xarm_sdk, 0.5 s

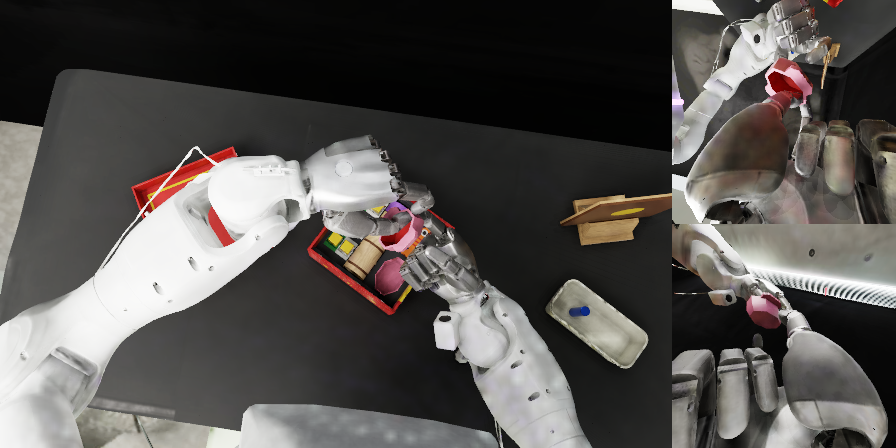R 406 -39 237, -3 60 80, -64 -62 45, 46, tips -53 -67 198, -50 -122 198, -26 -77 96, -8 -80 90, 10 -87 79. L 427 -26 288, -4 -68 -73, 77 -49 42, 1, tips -40 91 186, -40 98 187, -25 79 99, -6 81 93, 14 87 84. Camera 257 46 1030, 19 3 -98, 18 -98 0
right.set_servo_cartesian([405.9, -38.6, 237.4, 29.3, 24.0, 146.8])
right.set_gripper_position(404)
right.move_thumb(-53.4, -67.0, 198.1)
right.move_index(-50.0, -122.3, 198.1)
right.move_middle(-26.4, -77.1, 95.7)
right.move_ring(-8.4, -80.3, 90.1)
right.move_little(9.8, -86.6, 79.1)
left.set_servo_cartesian([427.1, -25.5, 288.3, 150.4, 32.6, 40.4])
left.set_gripper_position(7)
left.move_thumb(-40.2, 90.5, 186.2)
left.move_index(-40.2, 97.9, 186.9)
left.move_middle(-24.7, 79.2, 98.6)
left.move_ring(-5.5, 81.1, 93.2)
left.move_little(13.8, 86.8, 83.6)

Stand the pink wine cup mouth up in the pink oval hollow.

right.set_servo_cartesian([405.8, -40.3, 249.7, 29.4, 24.0, 146.8])
right.set_gripper_position(422)
right.move_index(-49.6, -121.4, 198.0)
right.move_ring(-8.3, -80.2, 90.3)
left.set_servo_cartesian([426.9, -25.6, 288.3, 150.4, 32.6, 40.4])
left.set_gripper_position(0)
left.move_thumb(-40.6, 89.7, 186.8)
left.move_index(-40.4, 98.3, 187.1)
